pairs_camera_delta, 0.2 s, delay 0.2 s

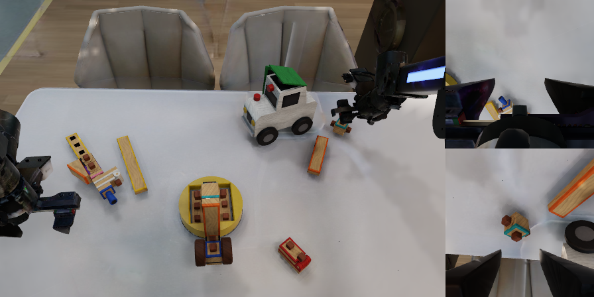R 338 -82 876, -9 18 98, -99 12 -11, 45. L -308 142 567, 0 63 77, -100 6 -5, 77. Camera 702, 0 -64 -76

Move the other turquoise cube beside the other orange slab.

R: position x=+4 y=-1 z=+15 rotation rx=-0.4 ry=-0.2 rz=-1.9 grip=-1 | L: position x=+0 y=+0 z=+0 grip=+1
